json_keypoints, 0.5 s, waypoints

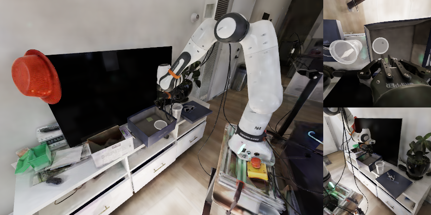R 580 -73 195, 5 -1 -100, 36 93 0, 21. Camera 147 682 742, 42 -74 -53, -86 -51 3
{"arm": {"points": [574.5, -71.3, 314.5, 572.8, -92.1, 194.5, 587.4, -54.1, 194.7]}}

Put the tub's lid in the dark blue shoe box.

{"arm": {"points": [601.5, -67.5, 279.8, 591.4, -81.9, 158.9, 630.2, -57.2, 161.5]}}
